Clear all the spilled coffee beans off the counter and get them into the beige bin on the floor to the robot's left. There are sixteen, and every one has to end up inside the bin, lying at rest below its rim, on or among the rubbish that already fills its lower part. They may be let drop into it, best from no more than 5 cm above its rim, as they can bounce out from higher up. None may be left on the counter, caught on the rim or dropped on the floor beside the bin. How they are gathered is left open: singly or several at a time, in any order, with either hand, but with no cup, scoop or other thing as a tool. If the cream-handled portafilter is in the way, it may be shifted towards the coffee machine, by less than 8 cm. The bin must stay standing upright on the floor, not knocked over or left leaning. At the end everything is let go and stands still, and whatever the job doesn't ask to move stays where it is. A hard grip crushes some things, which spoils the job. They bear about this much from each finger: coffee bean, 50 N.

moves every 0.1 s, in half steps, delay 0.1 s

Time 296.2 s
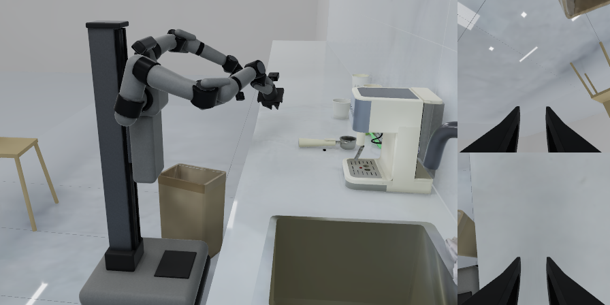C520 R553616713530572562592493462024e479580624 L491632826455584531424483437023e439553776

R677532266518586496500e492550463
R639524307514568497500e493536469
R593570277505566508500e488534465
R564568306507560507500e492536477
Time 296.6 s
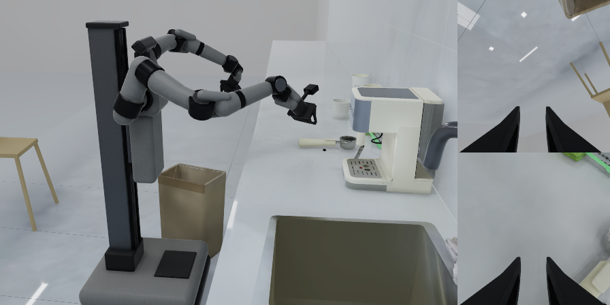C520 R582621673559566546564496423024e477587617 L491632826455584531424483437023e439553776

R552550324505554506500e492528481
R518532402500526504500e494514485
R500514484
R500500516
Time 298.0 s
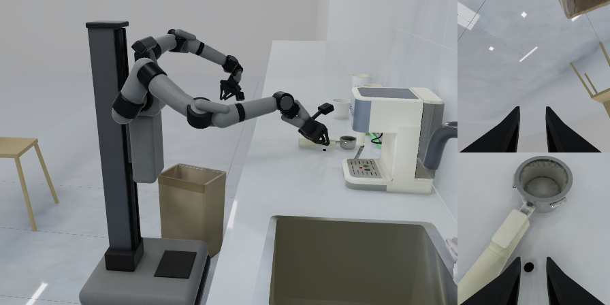C520 R589630648567567531541501409024e476593614 L491632826455584531424483437023e439553776

R500534502
R500532500
R500524498
R500518498
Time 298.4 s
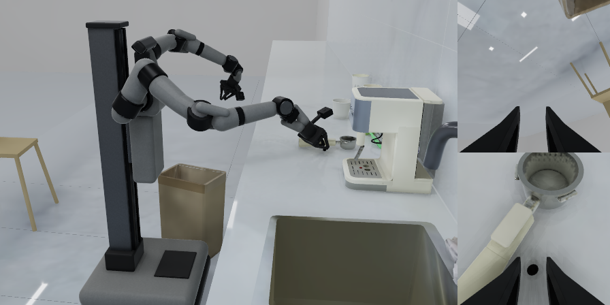C520 R589634649567567531542500409024e476595614 L491632826455584531424483437023e439553776

R500520496
R502512496500500500483
R502506498500500500483
R500504496500502500491
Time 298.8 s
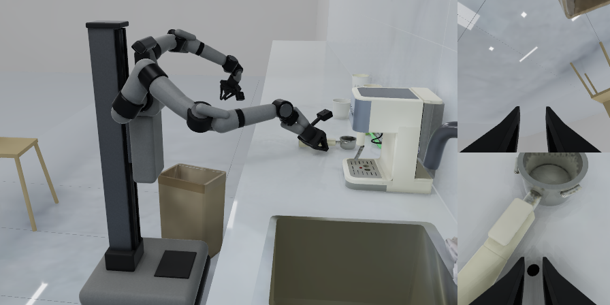C520 R589636649568567531542500409013e476596614 L491632826455584531424483437023e439553776

R500504496
R499506494
R499508494
R491474495
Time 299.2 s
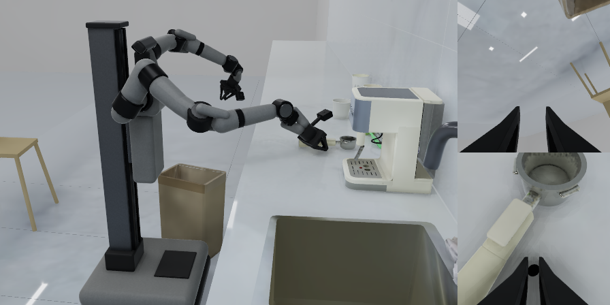C520 R590636649568567531542499409010e476596614 L491632826455584531424483437023e439553776

R485440492
R455418475
R433406459
R452438461
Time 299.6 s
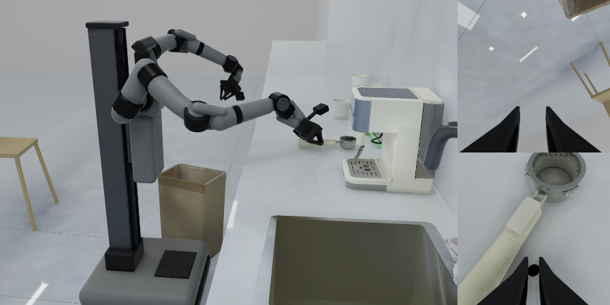C520 R583628649566567533543502410010e473594610 L491632826455584531424483437023e439553776

R485484467
R499502492
R498506500
hold
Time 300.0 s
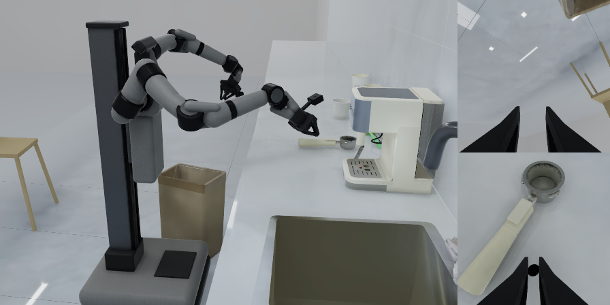C520 R579620644568566531542500409010e469592604 L491632826455584531424483437023e439553776

hold
R488506560502486504500e509498513
R445514707509450507500e529500545
R363516880516404514500e549500587
R386492795515426508500e540498570
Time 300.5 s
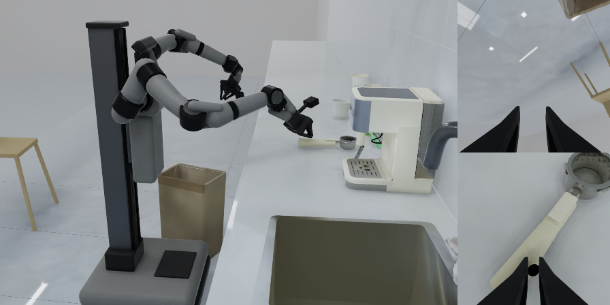C520 R572627666556570545558505419010e472592608 L491632826455584531424483437023e439553776

R319476809515416508500e539492584
R245494792507402513500e534484597
R283508728503420512500e526492578
R284486680507430507500e520490574
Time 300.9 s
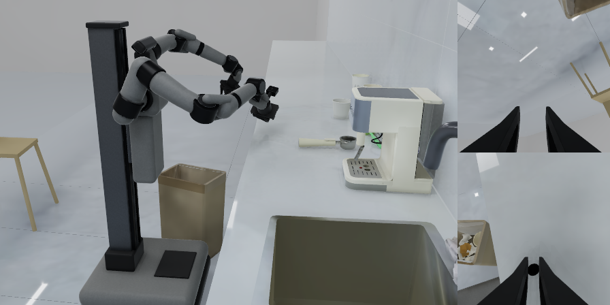C520 R531629728510569572593518469010e479591624 L491632826455584531424483437023e439553776

R366488586500458504500e509484543
R399506555499470506500e505492530
R461486526504488502500
R506492497
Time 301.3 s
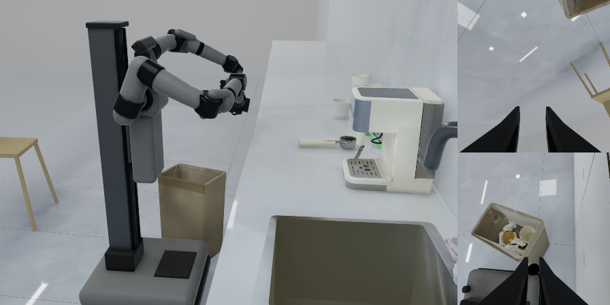C520 R505629747487568572597522497010e482590635 L491632826455584531424483437023e439553776

R508496495
R504494500
R504494502
R504494500
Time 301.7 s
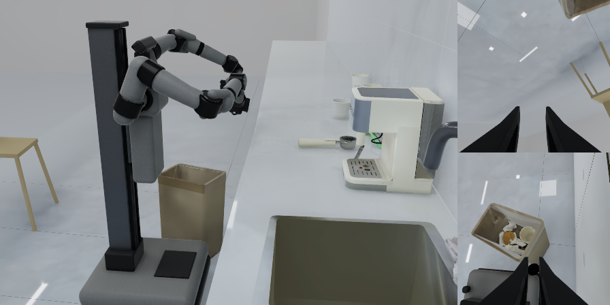C520 R506629746487568572597522497010e482590634 L491632826455584531424483437023e439553776

R502496500
hold
hold
hold
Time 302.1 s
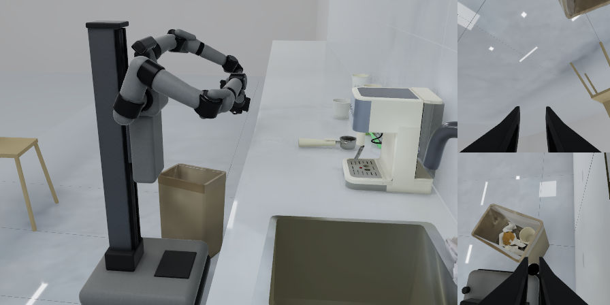C520 R506628746487568572597522496010e482591634 L491632826455584531424483437023e439553776

R502512502e500506504
R503548512501504506500e501526512
R504602522499510512500e501556524
R487658532496512519500e496586539
R466688544496512521500e487604550
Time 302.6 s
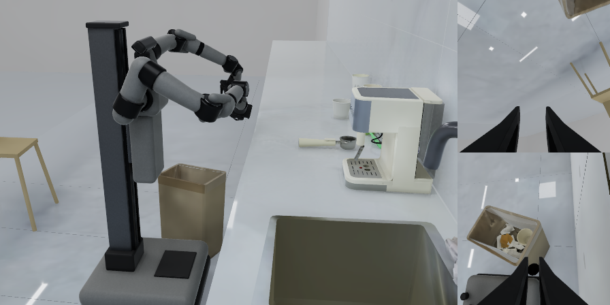C520 R508640748488567573596526492010e481597637 L491632826455584531424483437023e439553776

R441702554496512519500e476612561
R410706564495510515500e463614570
R385692570495506511500e450608578
R371664576498504504500e442596580
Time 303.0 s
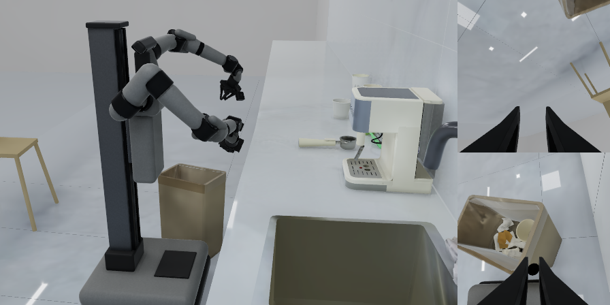C520 R496682757487569571592536482010e476617648 L491632826455584531424483437023e439553776

R372630580e438578581
R377596577502500496500e438562577
R399564573503500492500e441544571
R419536567507500491500e450530560
